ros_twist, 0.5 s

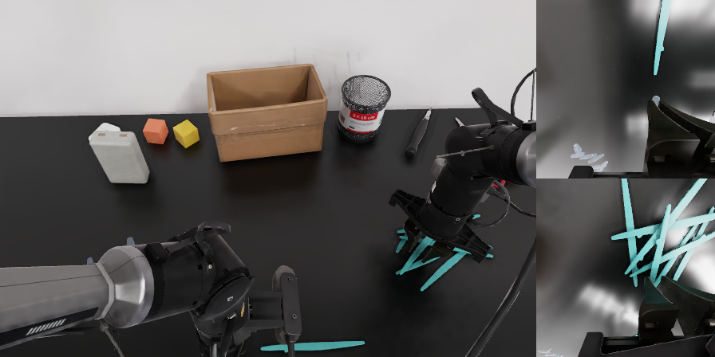R 318 -208 23, -5 4 -100, -69 -72 1, 20. L 178 84 33, 0 1 -100, -100 -5 0, 8. Camera 22 29 593, 61 0 -79, -1 -100 -1

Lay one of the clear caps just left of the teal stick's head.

right_twist: {linear: {x: 0.001, y: 0.000, z: -0.002}, angular: {x: 0.00, y: 0.00, z: 0.00}}
right_gripper: {position: 0.020}
left_twist: {linear: {x: 0.001, y: -0.002, z: -0.020}, angular: {x: 0.00, y: 0.00, z: 0.00}}
left_gripper: {position: 0.000}
